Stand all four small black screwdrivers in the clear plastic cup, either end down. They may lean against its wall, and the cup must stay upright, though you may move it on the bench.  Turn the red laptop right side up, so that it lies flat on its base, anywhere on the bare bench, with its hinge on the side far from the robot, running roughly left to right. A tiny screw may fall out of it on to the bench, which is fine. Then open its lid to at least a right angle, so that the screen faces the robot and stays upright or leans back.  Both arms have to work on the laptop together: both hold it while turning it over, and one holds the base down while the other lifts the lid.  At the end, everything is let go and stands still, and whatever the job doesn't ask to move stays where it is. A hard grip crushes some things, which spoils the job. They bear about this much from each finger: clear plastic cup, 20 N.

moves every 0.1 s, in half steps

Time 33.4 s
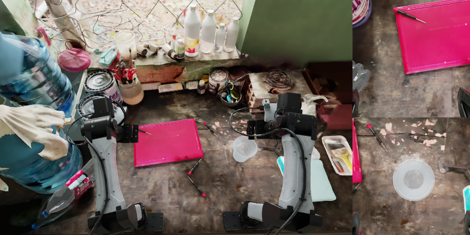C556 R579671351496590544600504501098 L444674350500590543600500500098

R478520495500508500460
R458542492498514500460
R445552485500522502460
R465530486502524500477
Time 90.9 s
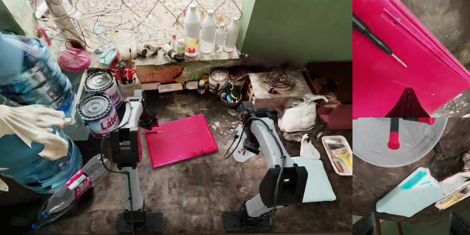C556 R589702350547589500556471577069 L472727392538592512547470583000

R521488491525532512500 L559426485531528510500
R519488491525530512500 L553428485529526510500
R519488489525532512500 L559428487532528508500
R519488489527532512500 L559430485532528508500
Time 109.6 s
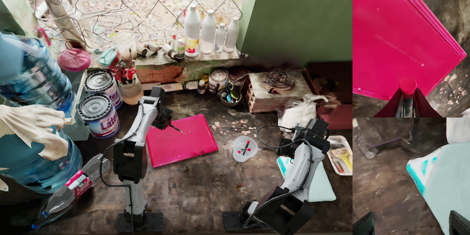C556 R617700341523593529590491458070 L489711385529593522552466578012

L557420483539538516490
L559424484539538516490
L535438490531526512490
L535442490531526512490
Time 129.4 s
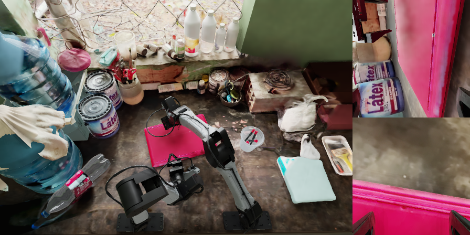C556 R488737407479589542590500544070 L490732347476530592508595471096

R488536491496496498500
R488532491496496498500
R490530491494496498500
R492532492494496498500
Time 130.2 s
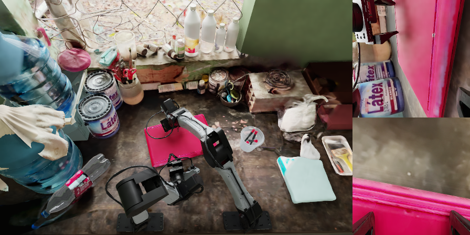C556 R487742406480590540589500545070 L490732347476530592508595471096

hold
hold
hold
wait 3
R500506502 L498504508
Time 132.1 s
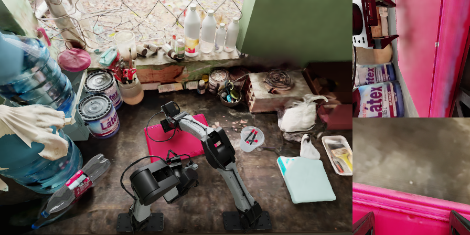C556 R486742407475585547589501545070 L488735354476527593508596474096

R516564461483500491500 L493510522
R516564459483500491500 L493512520
R514562459483498491500 L493510522
R514564459481498491500 L493508524
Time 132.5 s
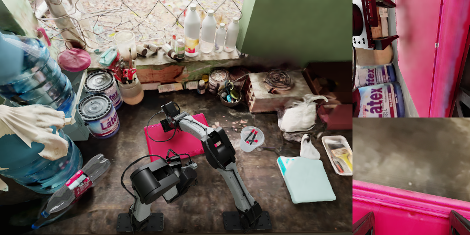C556 R486742408475584548590501544070 L488735355477527593508596474096

R514560461481498491500 L493510522
R514560461481498491500 L493508520
R512560461483498491500 L493510518
R512560461483498491500 L493510518
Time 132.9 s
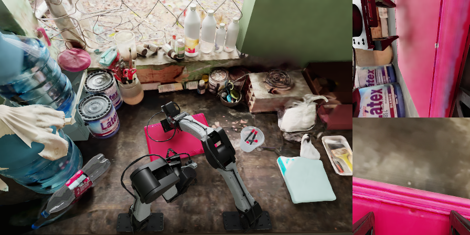C556 R486742408476584548590501544070 L488735356477527593507596474096

R512562461481496491500 L493510518
R512560461481496491500 L495508516
R512560461481496491500 L495510516
R512560461481496491500 L495508516
R512560461481496491500 L493506520
R512560461481496491500 L493502524
R512560461481496491500 L490500527
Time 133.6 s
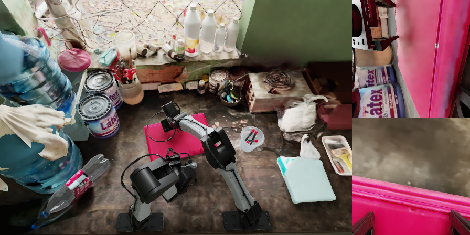C556 R486742408476584548590501543070 L488735356477528593507596473096

R512560461483496491500 L490496531
R510560461483496491500 L500500500500500500500
R512560461483496491500 L500500500
R510560461483496491500 L500500498
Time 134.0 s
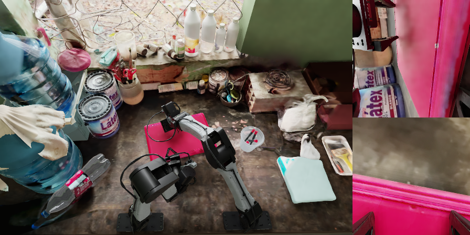C556 R486742408476584548590501543070 L488735356477528593507596473096

R510562461481496491500
R510562461481496491500
R510560461483496491500
R510560461483496491500
R512560461481496491500
R510560461481496491500
R510560461483496491500
R510560461483496491500
R510560461483496491500 L498502502498498500500
R512562461481496491500 L498504506
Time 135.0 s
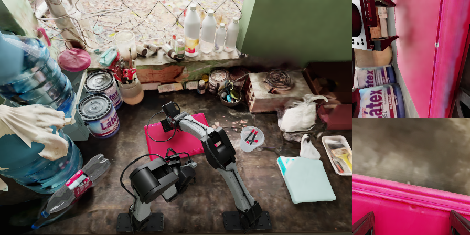C556 R486742408476584548590501543070 L487735356477528593508596473096

R512562461481496491500 L500502508
R510560461483496491500 L499502512498498500500
R510560461483496491500 L497500514
R512560461481496491500 L497498518
R512560461481496491500 L497494522
R510560461483496491500 L497492524
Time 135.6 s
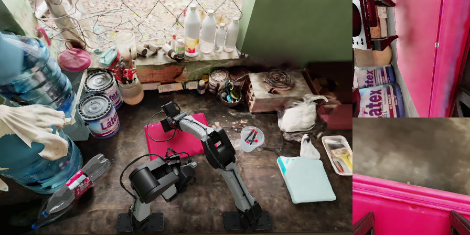C556 R486742408476584548590501543070 L487735357477529593508596473096

R510560461483496491500 L494488528
R512562461481496491500 L494482532
R510560461481496491500 L492476534
R510560461483496491500 L492470536
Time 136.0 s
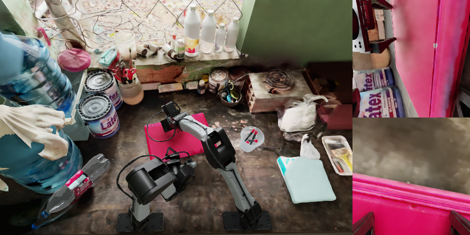C556 R486742408476584548590501543070 L487735357480531593506595469096

R510560461483496491500 L492462538504492498500
R510562461483494491500 L490454537508490498500
R510560461483494491500 L490446539510488499500
R510562461481494491500 L488440539512488499500
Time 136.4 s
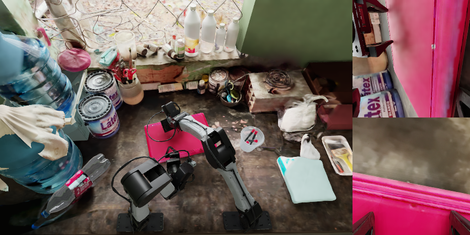C556 R486742408476584548590501543070 L488735358482536592504593464096

R510560461483494491500 L488430541514486497500
R510560461483494491500 L486422541518484497500
R510562461481494491500 L486422539520482495500
R510560461481494491500 L486422537524480495500
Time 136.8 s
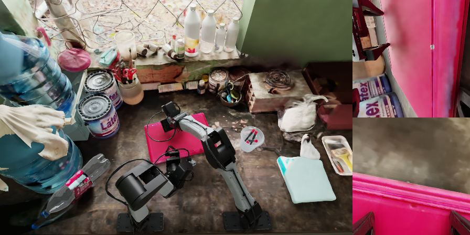C556 R486742408476584548590501543070 L488735358484540590503592460097

R510560461483494491500 L486424537526480496500
R510560461483494491500 L486424537526480496500
R510560461483494491500 L486424537526480496500
R510560461483494491500 L486424537526478496500
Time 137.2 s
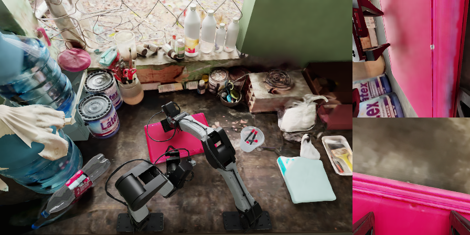C556 R486742408476584548590501543070 L488735358484540590502592460097

R510562461481494491500 L484424537526478496500
R510560461481494491500 L484424537526478494500
R510560461483494491500 L484420541526478494500
R510560461483494491500 L483414545526478496500
R510560461483494491500 L481408551526478494500
R510560461481494491500 L481404553528478494500
R510562461481494491500 L481396557530476494500
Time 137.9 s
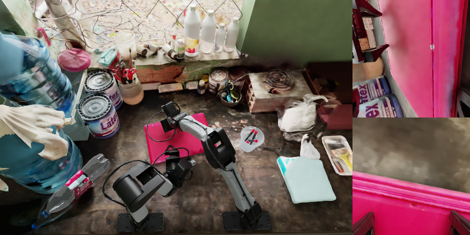C556 R486742408476584548590501543070 L487735359485542590501591458097

R510560461483494491500 L480392559530476494500
R510560461483496491500 L482384559532476494500
R510560461483496491500 L484378559535476492500
R510562461483496491500 L487368557537476492500
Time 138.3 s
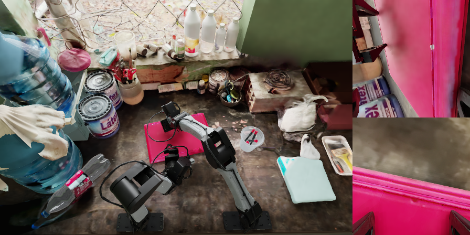C556 R486742408476584548590501543070 L486735360484545588500589454097

R510560461483496491500 L487368555539476492500
R512562461481496491500 L487360557541476490500
R512562461481494491500 L487366557541474490500
R510562461483494491500 L487368557543474491500
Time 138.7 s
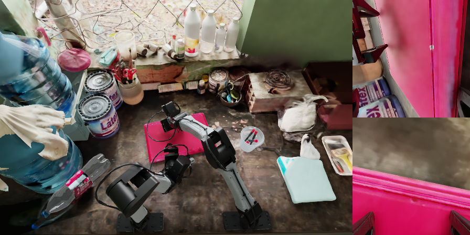C556 R486742408476584548591501543070 L486733360485546587499588453097

R510562461483494491500 L487370555543474491500
R512564461481494491500 L487370555543474491500
R512564461481494491500 L487372555543474491500
R510562461483494491500 L487372555543474491500
R510562461483494491500 L487372555543474491500
R512564461481494489500 L487372555543474491500
R510550469481494489500 L487372555543474491500
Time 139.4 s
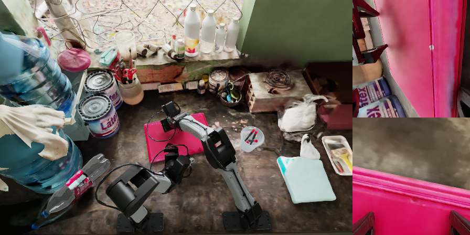C556 R486741407476584548591501543070 L486733361485546587499588453097

R507538478483496491500 L487372555543474491500
R504526492485496491500 L487372555543472489500
R502514504488498493500 L489372553543474489500
R499502514492500496500 L491378552543474489500
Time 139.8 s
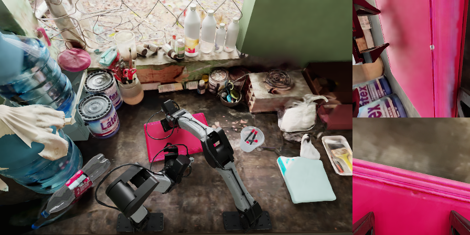C556 R486741407479588543590501543070 L485733361484545588499589454097

R499490522 L493384550543474489500
R515468511 L495390550541476488500
R530446500 L497398546539478488500
R545426489 L501406544537482488500
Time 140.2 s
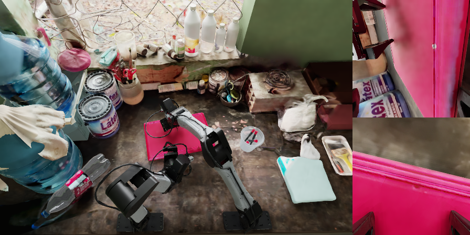C556 R487741405481590538590500543070 L484731362481542589500590457097

R539426490 L501408544535482488500
R544410497508502506500 L502420538531484488500
R552392501512506509500 L504430534527486490500
R554384505515508511500 L504432534527486490500
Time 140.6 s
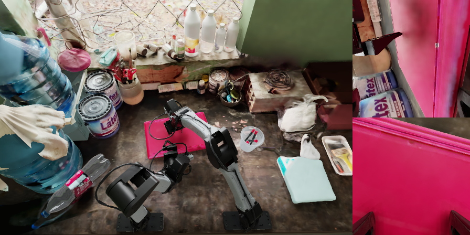C556 R494738399483593532590501544070 L484729363480539590501592460097

R560386510519518521500 L504432532527486490500
R566404508518528531500 L506432532527488490500
R574424504514538537500 L506432532525488489500
R578434503512544541500 L508432533525488489500
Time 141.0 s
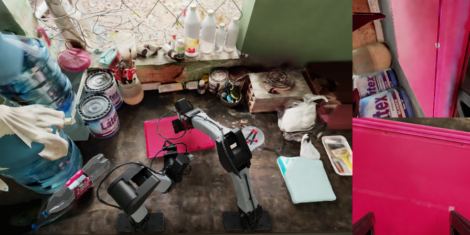C556 R503732396477590538594510534070 L484729363478538590501592461097

R576436501512546541500 L508432531525490487500
R574436498509546543500 L510436531523490487500
R574434500511546543500 L514444527519494489500
R574436500511546543500 L521454523515500487500
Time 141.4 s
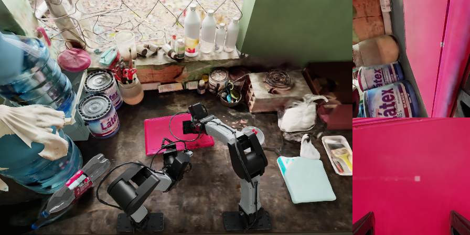C556 R515731392471585543596526514070 L482724365473532591503595468097

R574438498511546543500 L521466517511504489500
R572440498509546543500 L515476511507504490500
R574440498509546543500 L512482507504504494500
R574442500511546543500 L512486505502504494500
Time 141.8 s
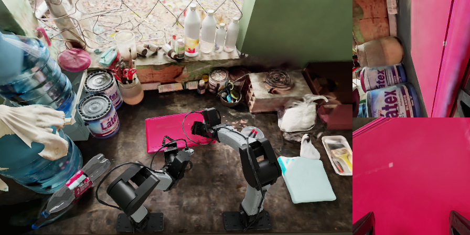C556 R526729389465579551590543495070 L484722366474530592505595471097

R572448494510546541500 L510488505502502494500
R567456486506546538500 L508492502
R552462475504548538500 L506496502
R538468468504548538500 L502496500
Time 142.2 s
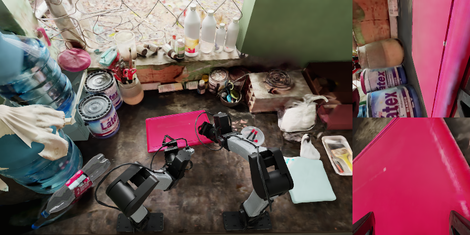C556 R533726385462571560578559479070 L484721367475530592506595471097

R526472460502550540500 L502496500
R521476455500550540500 L502496502
R519480451498552540500 L500496502
R511482449498550538500 L500494502
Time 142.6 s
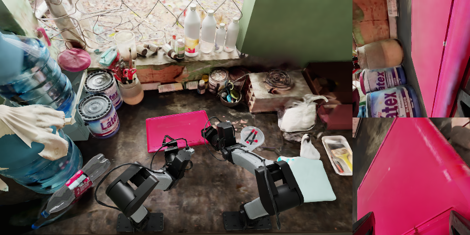C556 R535724377463564567560572465070 L484722367476530592506595470097

R509486444498550540500 L500494502
R509476454502550540500
R512458467510554541500
R514450473512556541500 L496510496
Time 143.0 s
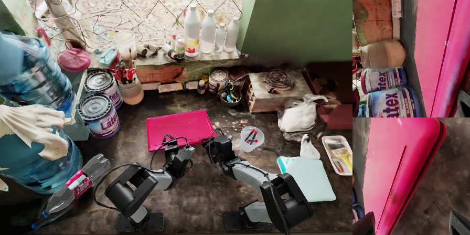C556 R533727364466563570540577451070 L485720367476529593509596473097

R513468479516552539500 L496510496
R511486487520550537500 L496510496
R512506497520538527500 L494510496
R514516507517530519500 L494510496
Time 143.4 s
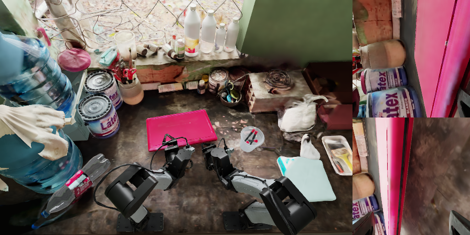C556 R531729360468552579520585452070 L485720367476529593509596473097

R515518513515522511500 L496510496
R513510513514518507500 L496510496
R511502513514514505500 L496510496
R509494515514514505500 L494510496
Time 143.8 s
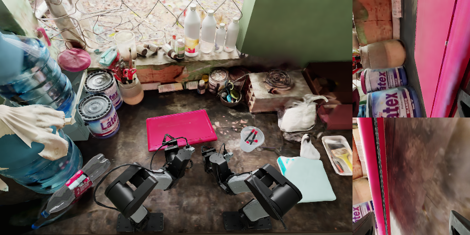C556 R531735359470549582516587454070 L485720367476529593509596473097

R509492515514512505500 L494510496
R509490517514512505500 L494510496
R507490514514512505500 L496510496
R507490514514510505500 L496510496
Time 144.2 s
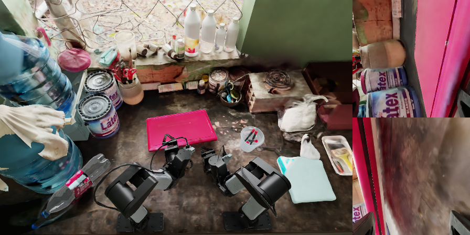C556 R531738359470546583515589456070 L485720367476529593509596473097

R509484515512510505500 L496510496
R511480515510510505500 L494508498
R509472517512510505500 L496508498
R509474517512510505500 L496506496
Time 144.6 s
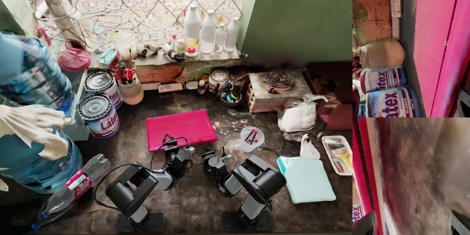C556 R531739359470546584515589457070 L485720367476529593509596472097

R509474517510510505500 L496506496
R509474517510510505500 L496504498
R507474514510510505500 L496504498
R505476512508506504500 L496502498
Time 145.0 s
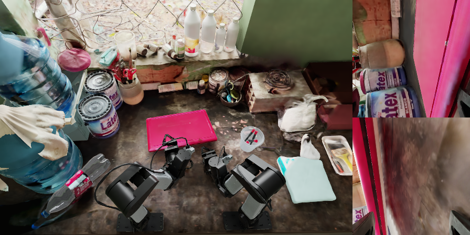C556 R532738360472544585514590458070 L485720367476529593509596472097

R501480510506504504500 L496502498
R500484508506502504500 L496502498
R500492506 L498502498
R500496504
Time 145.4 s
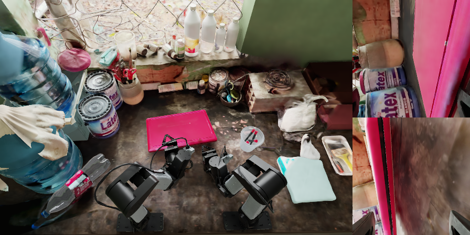C556 R532736361473541587511591461070 L485721367476529593509596472097

hold
hold
R496496530502504500500
R494492560506508502500
R495494554506508502500
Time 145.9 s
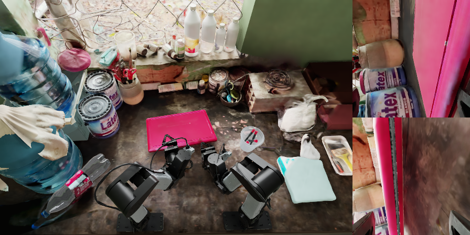C556 R530734366474538588509592463070 L485721367476529593509596472097

R496500560 L498498500
R494504568 L498496502
R494504562
R491508554498496496500 L500494502
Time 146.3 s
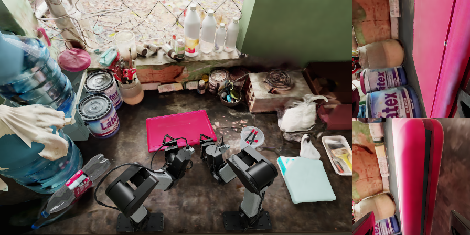C556 R530733376478536591506593464070 L485721367476530592507596471097

R487512553496494494500 L500492504
R487512551496492496500 L500490504
R488510541498492496500 L500488506
R489502517498494500495 L502486508
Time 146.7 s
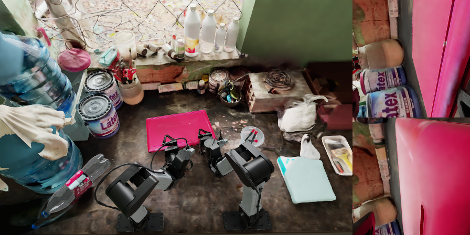C556 R529733384477536590506593464069 L485721367476530592506595471097

R488492501500494502495 L501484510
R490484499500496502487 L499482510
R490474501500496502490 L501480512
R492466506502496504482 L494496492496500498468
